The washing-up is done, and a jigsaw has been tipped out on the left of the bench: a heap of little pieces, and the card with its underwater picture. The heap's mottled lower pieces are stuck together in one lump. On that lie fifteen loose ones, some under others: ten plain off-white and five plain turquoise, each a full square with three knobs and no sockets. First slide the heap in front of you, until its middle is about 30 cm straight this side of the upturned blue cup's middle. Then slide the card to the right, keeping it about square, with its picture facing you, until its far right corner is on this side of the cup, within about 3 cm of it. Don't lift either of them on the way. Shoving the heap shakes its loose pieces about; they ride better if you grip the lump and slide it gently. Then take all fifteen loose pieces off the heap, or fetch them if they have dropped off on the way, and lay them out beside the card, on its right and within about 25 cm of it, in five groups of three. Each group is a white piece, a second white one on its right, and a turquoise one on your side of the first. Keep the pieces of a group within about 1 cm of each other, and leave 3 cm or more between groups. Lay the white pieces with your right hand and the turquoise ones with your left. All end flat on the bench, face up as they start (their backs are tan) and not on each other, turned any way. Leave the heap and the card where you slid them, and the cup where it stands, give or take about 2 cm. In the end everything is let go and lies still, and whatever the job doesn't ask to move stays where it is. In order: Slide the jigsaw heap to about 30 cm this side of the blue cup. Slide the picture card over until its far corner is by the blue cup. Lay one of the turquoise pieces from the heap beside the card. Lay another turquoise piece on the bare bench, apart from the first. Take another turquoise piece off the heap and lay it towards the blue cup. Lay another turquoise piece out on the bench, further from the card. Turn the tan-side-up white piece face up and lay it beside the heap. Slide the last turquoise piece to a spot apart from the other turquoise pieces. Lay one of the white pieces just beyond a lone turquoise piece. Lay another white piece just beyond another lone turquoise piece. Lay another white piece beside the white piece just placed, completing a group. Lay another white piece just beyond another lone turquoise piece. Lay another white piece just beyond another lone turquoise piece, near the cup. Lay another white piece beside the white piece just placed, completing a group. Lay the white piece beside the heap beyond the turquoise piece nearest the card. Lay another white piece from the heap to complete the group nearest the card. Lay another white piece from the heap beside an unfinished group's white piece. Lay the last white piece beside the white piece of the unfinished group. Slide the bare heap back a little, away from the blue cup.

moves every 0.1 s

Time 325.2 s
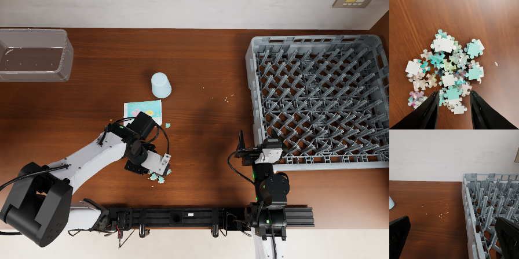C572 R548678306493509599600502506094 L463717283519597483466490406035

L498502501
L497501501
L497501501
L498501501
L498501501
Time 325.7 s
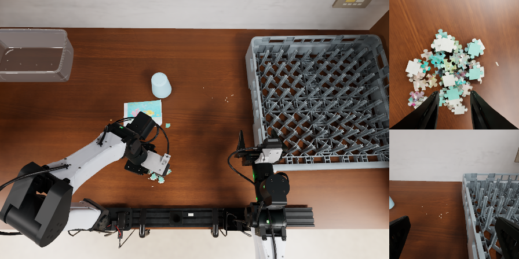C572 R548678306493509599600502506094 L463717283519597483466490406035

L498501501
hold
hold
hold
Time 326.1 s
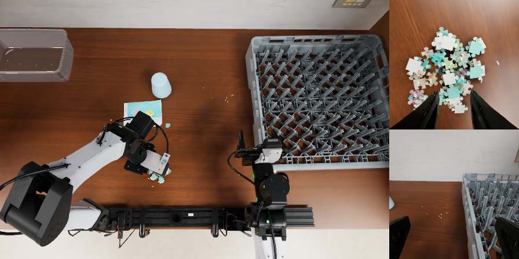C572 R548678306493509599600502506094 L462717283519597483467490406035

hold
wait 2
L500503500500500500492
L500505500500500500492
L500507500
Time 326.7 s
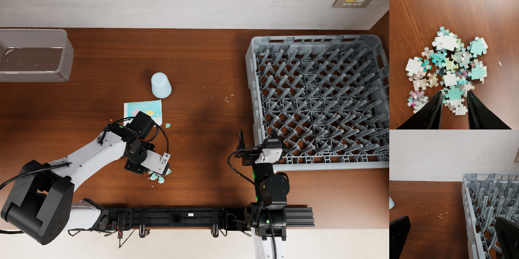C572 R548678306493509599600502506094 L462718284520597483467490406028

L499507499
L499505499
L499504499
L500502499
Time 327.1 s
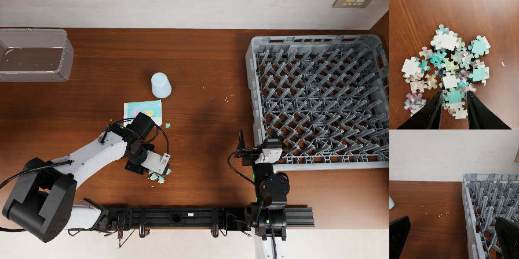C572 R548678306493509599600502506094 L462720284519597482468489406028

hold
hold
hold
L500501500501500500489
L500500500501500500489
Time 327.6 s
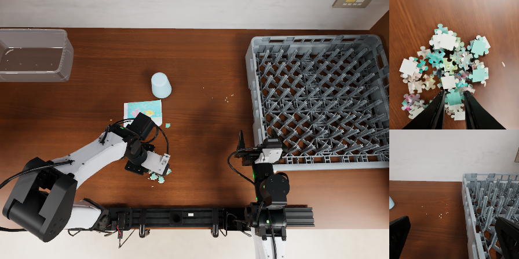C572 R548678306493509599600502506094 L462720283519597482468489406021

L500500500500500500495
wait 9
L502494507503500499500
L503488514506500498500
L502481515506500498500
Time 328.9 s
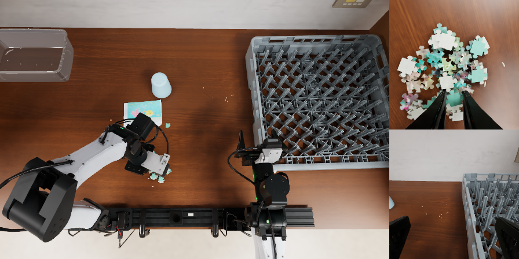C572 R548678306493509599600502506094 L462720283520597483468490406020

L500474517506500498500
L504473518506496498500
L509477519506493498500
L520483524505485498500
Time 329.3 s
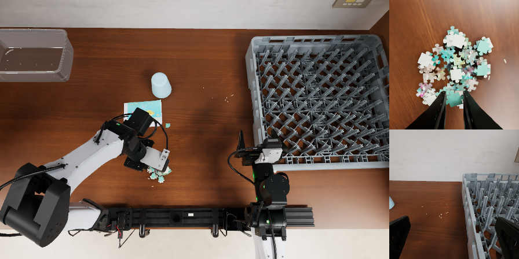C572 R548678306493509599600502506094 L463715287522597486471493405020

L530486529505479499500
L527489524503481499500
L528493525502481500500
L530495528502480500500
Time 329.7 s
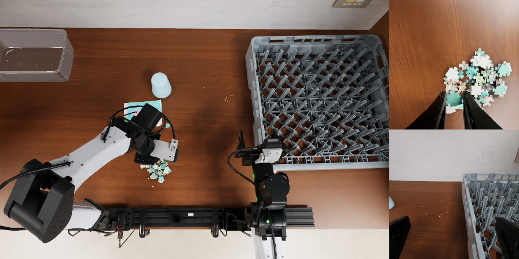C572 R548678306493509599600502506094 L472713293525597492486496401020

L535495532503480500500
L536495533503478500500
L536495533502477501500
L536495533503477501500
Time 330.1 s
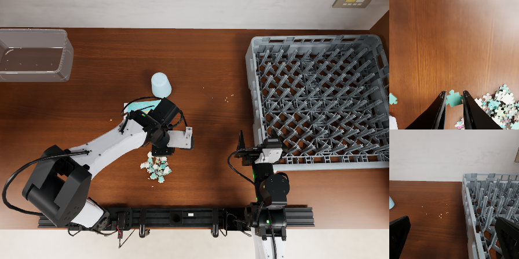C572 R548678306493509599600502506094 L483713300526597498503497400020

L536496534503477501500
L534497532503477501500
L530498530503478501500
L521497522503483500500
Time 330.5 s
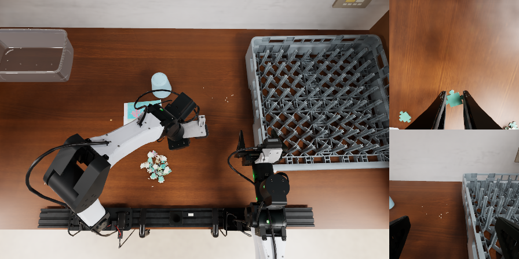C572 R548678306493509599600502506094 L493714307525597502520497402020

L515502519504485500500
L513506517504486500500
L512507515503488501500
L509507511503491501500
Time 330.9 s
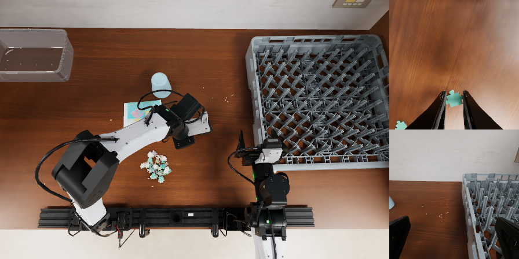C572 R548678306493509599600502506094 L496717309524597506531498405020

L507505511504494501500
L505505509503496500500
L503506506502497501500
L502508505502497502500
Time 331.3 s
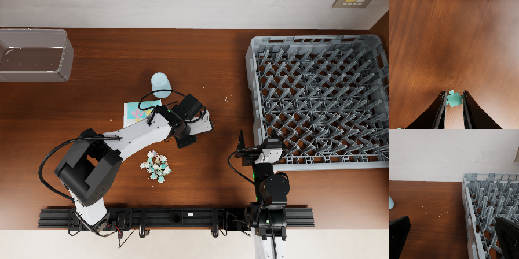C572 R548678306493509599600502506094 L498718311525596509534500406020

L501510503501498502500
L500509502501498502500
L500508501501498502500
L499507501501498502500
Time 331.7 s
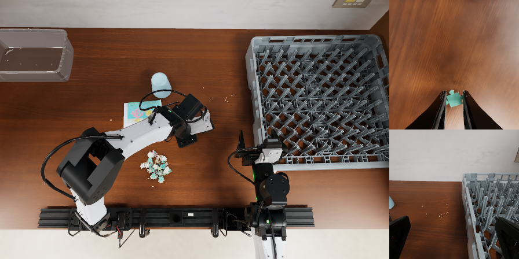C572 R548678306493509599600502506094 L498719312526596510534500406020

L498507500500498502500
L498507499500498503500
L498507499500498503500
L498507499500498503500
L498507499500498503500
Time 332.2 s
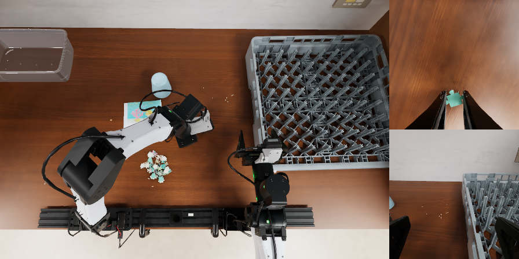C572 R548678306493509599600502506094 L498720312525596510535500406020

L499505500
L499503500
hold
hold
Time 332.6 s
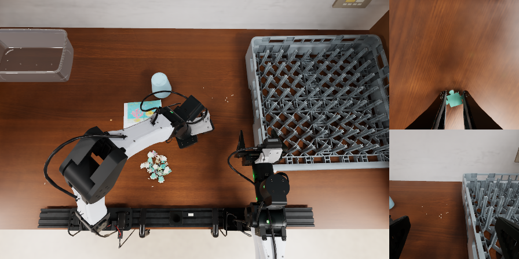C572 R548678306493509599600502506094 L498721312523597510536501407020

hold
hold
hold
L501498500501500499517
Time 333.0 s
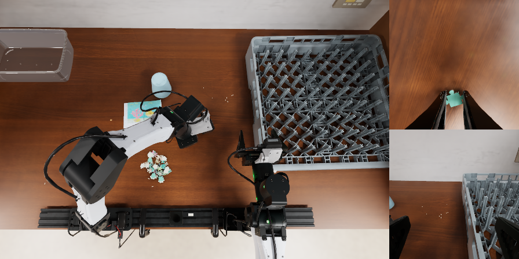C572 R548678306493509599600502506094 L498721312523597510536501407020

L501496501501500499517
L500486503502500498509
L501475505503500497500
L498472502504503498500
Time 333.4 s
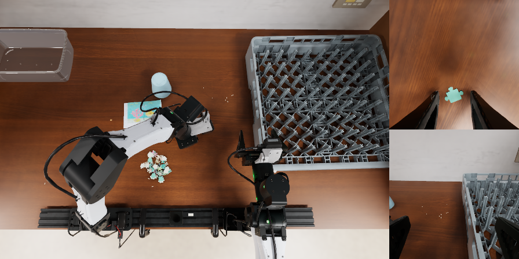C572 R548678306493509599600502506094 L497721311522597510536501407036

L497468500504506498500
L490469490505511499500
L482474480506516501500
L484480481505515501500
